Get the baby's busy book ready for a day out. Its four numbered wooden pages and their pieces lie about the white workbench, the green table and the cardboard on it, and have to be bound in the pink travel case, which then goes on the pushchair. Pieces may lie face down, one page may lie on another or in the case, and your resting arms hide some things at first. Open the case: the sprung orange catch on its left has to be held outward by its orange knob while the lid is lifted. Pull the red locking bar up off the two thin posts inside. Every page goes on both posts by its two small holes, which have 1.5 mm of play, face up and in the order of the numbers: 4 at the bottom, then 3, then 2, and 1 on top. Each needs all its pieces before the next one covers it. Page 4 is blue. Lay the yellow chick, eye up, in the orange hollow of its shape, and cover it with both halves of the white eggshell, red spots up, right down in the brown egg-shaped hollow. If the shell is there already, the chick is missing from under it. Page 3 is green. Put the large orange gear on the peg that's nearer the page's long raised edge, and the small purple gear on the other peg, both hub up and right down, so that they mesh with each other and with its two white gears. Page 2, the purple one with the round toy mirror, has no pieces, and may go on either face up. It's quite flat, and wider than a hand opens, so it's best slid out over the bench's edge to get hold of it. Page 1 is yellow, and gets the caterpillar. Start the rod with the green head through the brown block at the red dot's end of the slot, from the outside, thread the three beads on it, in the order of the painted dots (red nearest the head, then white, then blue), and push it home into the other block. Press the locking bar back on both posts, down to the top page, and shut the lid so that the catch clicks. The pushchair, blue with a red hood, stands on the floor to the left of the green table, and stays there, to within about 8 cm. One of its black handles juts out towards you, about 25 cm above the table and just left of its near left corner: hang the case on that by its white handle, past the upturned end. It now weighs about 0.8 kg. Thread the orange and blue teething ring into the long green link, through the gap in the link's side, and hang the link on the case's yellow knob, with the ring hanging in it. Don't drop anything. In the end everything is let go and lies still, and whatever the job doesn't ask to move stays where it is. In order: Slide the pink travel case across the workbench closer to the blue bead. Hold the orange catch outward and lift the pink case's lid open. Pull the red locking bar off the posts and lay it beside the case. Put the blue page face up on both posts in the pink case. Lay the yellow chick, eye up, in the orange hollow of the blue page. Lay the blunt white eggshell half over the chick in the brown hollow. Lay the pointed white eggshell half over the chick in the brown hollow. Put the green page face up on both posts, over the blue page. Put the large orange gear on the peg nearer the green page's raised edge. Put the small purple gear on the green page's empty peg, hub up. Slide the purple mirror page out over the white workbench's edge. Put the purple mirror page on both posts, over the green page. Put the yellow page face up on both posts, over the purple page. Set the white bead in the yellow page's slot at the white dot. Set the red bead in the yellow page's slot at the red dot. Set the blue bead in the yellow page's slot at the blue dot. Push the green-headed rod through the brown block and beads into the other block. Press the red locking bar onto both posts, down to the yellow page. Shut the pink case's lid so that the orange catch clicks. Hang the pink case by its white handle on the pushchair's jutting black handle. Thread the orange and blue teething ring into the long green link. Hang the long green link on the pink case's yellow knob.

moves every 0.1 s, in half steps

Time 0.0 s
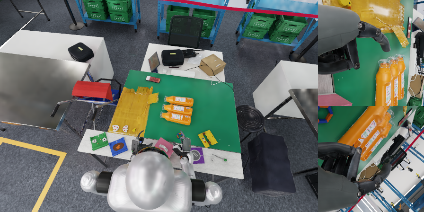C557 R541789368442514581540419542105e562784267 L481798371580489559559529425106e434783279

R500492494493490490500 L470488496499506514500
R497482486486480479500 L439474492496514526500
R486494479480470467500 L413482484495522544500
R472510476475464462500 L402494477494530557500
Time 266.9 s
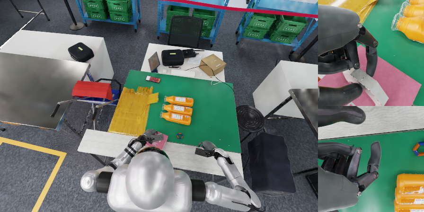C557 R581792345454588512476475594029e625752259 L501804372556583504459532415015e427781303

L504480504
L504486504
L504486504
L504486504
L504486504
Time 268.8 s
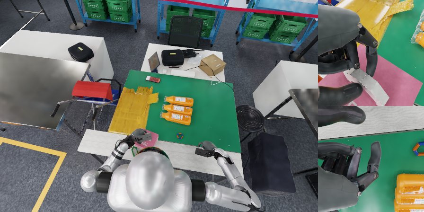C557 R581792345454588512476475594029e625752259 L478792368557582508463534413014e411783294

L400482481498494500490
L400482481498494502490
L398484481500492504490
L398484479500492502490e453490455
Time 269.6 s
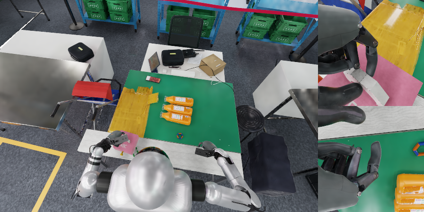C557 R581792345454588512476475594029e625752259 L438782360557581512471533410014e389778278

L399482483498494504490
L399478489498492504490
L399474493498492504490
L400472499498492502490
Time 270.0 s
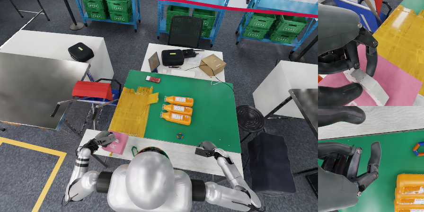C557 R581792345454588512476475594029e625752259 L418776359556582514475533409014e379772274

L398472505498490502490
L401468511498490502490
L403464517498490502490
L403460523498490504490
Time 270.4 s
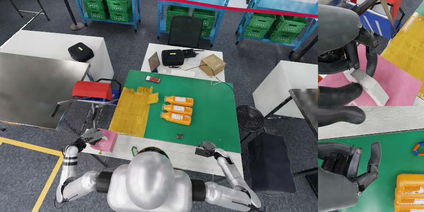C557 R581792345454588512476475594029e625752259 L401770360555582516480532407014e372766273

L404458527500488504490
L406454529500488502490
L408454529500490502490
L418458526500490502490
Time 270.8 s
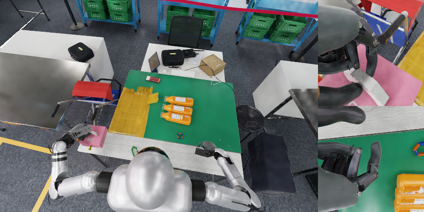C557 R581792345454588512476475594029e625752259 L381761366552583520487531406014e364758279

L429462521500490500490
L449472516
L461476511500496502490e478466506
L478486506e484476499
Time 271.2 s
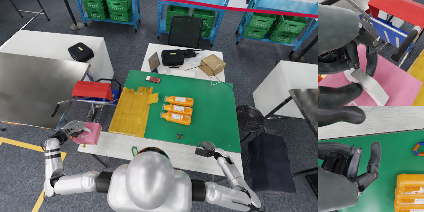C557 R581792345454588512476475594029e625752259 L373757369551583521490531405014e360752281

L488496501
L494500500
L494498500
L494498500
L494498500
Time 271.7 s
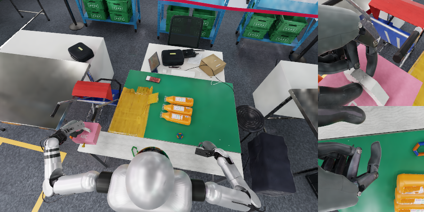C557 R581792345454588512476475594029e625752259 L372756369551583521490530405014e359751281

L496498500
L496498500
hold
hold
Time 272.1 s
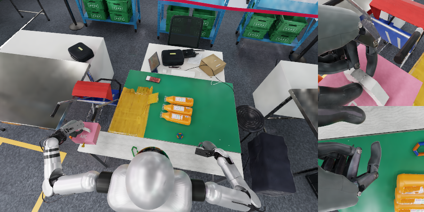C557 R581792345454588512476475594029e625752259 L371756370551583522491530405014e359751281

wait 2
L506520502
L512540505
L519550509
L517546513
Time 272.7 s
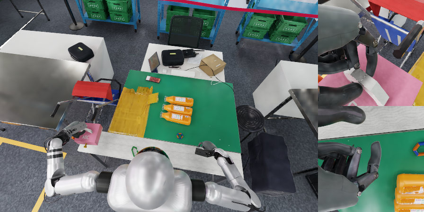C557 R581792345454588512476475594029e625752259 L373762371550584521490530405014e361753281

L512526531
L511510545
L508496550
L505494542
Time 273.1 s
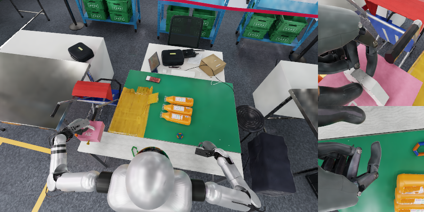C557 R581792345454588512476475594029e625752259 L375766379551584521491530405014e361753287

L504494534
L503496520
L503496516
L503500516
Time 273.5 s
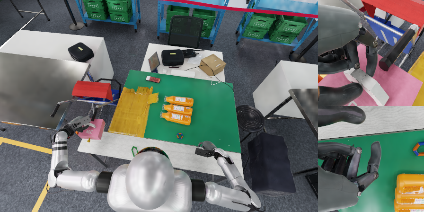C557 R581792345454588512476475594029e625752259 L375766383551584521491530405014e361753292

L503498518
L503498516
L503496514
L503498512
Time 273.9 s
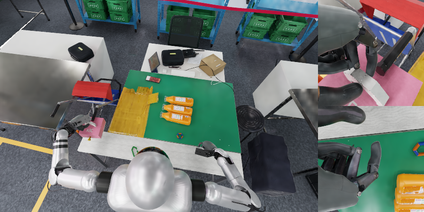C557 R581792345454588512476475594029e625752259 L376766386551584521491530405014e362752294

L503498512
L503498512
L503498508
L502498504
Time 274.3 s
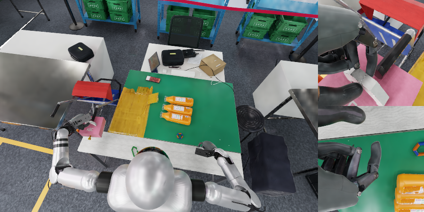C557 R581792345454588512476475594029e625752259 L376766387551584521491530405014e362752296

hold
hold
L507500510502504500490
L511498519
L508496527
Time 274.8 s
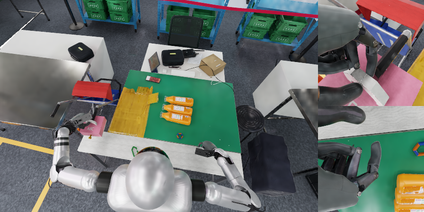C557 R581792345454588512476475594029e625752259 L376766390551584521489530405014e362752298

L506498532
L508498533
L508496533
L508496533
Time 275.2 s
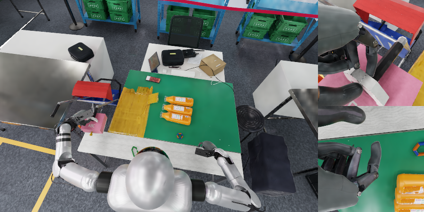C557 R581792345454588512476475594029e625752259 L377766395551584521489530405014e364751304

L508496533
L511498537
L509498535
L508496525
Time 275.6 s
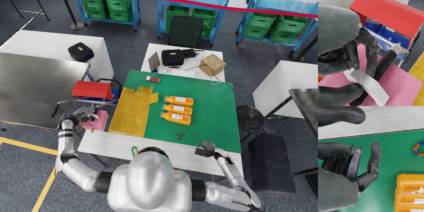C557 R581792345454588512476475594029e625752259 L378766403551584521489531405014e367750311

L508496522
L508500522
L509500519
L507498516
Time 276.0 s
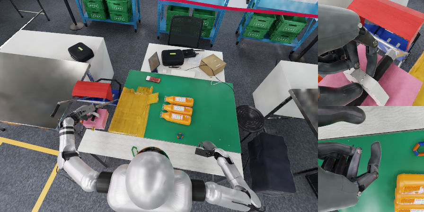C557 R581792345454588512476475594029e625752259 L378766406551584521489530405014e368749315

L507498514
L507502510
L506506506
L506510504
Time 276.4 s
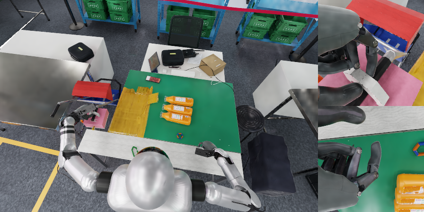C557 R581792345454588512476475594029e625752259 L378767407551583521489531405014e369748316

L506508504
L506504502
L504502502
L504500502
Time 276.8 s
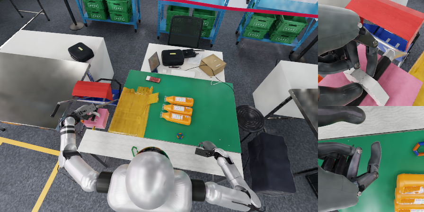C557 R581792345454588512476475594029e625752259 L378768408551583521489531405014e369748316

L504500502
L506500502
L504500502
hold
L502502500
L502508500
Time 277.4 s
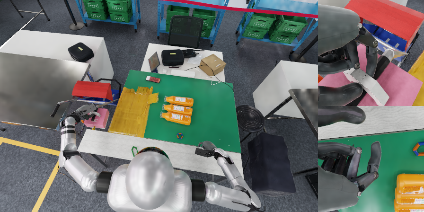C557 R581792345454588512476475594029e625752259 L379768408551583522489531406014e369749316

L502512500
L500514500
L500516498
L502516498
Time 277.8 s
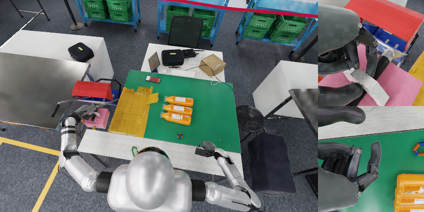C557 R581792345454588512476475594029e625752259 L379769408551583523489532406014e370749316

L502516498
L502516498
L500500500500500500490
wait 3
L500500500500500500516
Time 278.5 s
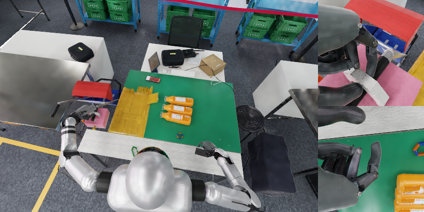C557 R581792345454588512476475594029e625752259 L379769408551583523489533406014e370749317

L500498500500500500516
L500494500500500500512
L498500498
L498476496
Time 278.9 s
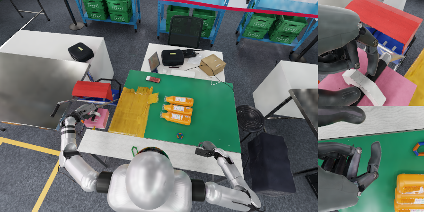C557 R581792345454588512476475594029e625752259 L379767409552582524489534407023e370749317

L498452496
L496468498
L496496498
L496510496
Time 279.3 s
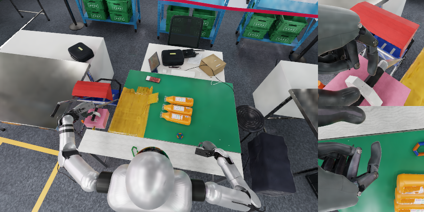C557 R581792345454588512476475594029e625752259 L379760409552582524489534407023e369747317

L496510496
L496510496
L496508498
L498508498
L500504500
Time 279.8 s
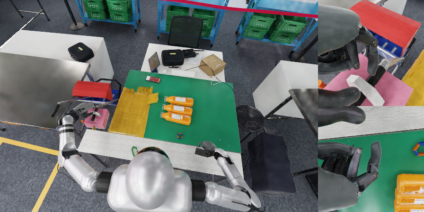C557 R581792345454588512476475594029e625752259 L379760409552582523489533406024e369747317

hold
hold
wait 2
R480524534503486486509 L513490489500504504505
R461548567506472471509 L528480476501510508505
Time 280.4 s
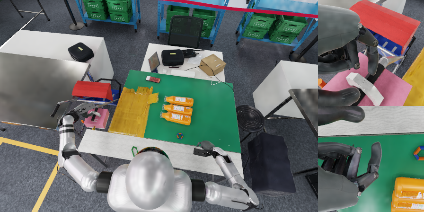C557 R580796346458590509470477593032e624754262 L380760408551583522488532406025e369747317

R446546590510470471512 L553510454505520514512
R445542594512470471510 L574546436505526520511
R445544594510468471513 L583568428502528522515
R445546592510468471510 L581564428504528522511
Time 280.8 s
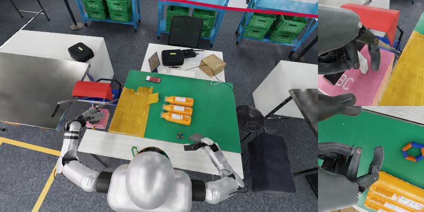C557 R570809365482598507442484580048e612762286 L396767395542589517466533412041e367753307

R443546592510468471513 L581564428504528522514
R440546591510468471510 L583566426502528522511
R440544591510468469513 L583568428501528520511
R440546589508468469511 L583570430503528520508
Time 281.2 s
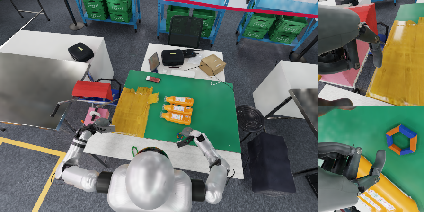C557 R560822382503599510423496563062e599762306 L412781381529595513444528422055e367758299

R458522555505480484506 L585572430503528518508
R475496520502494498500 L585572430501528518506
R496496502 L581572432501526518505
L579572434503526518500
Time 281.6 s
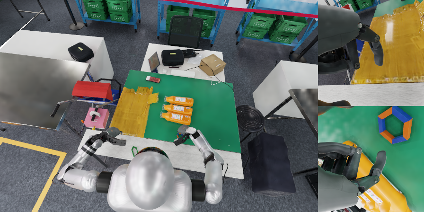C557 R556823387507599512419498559065e591761313 L426794369517598511429520433060e369762295

L581576434503526516500
L581576434501526516500
L581574434501526516500
L582572436503526516500
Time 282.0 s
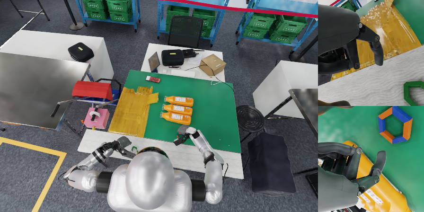C557 R556823387507599512419498559065e591761313 L443812354504599512414509450060e376768294

L580574438503524516500
L580574438503524516500
L551540462501516508500
L521508488
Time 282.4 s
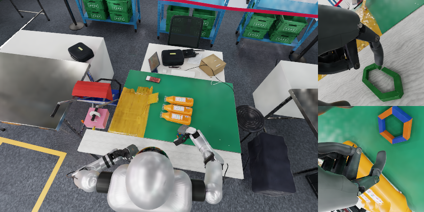C557 R556823387507599512419498559065e591761313 L455823345496599513407502462060e384773294

L502498504
hold
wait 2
R492518507
R483534511
